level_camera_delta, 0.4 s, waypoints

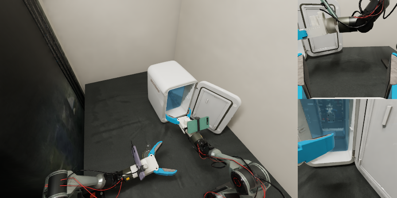R 183 716 582, -31 16 94, 95 2 31, 157. L 100 739 292, 93 -3 38, 38 5 -93, 149. Camera 934, -1 71 71, 100 1 0

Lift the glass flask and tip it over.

R441507434493483496495 L445480553474485491499
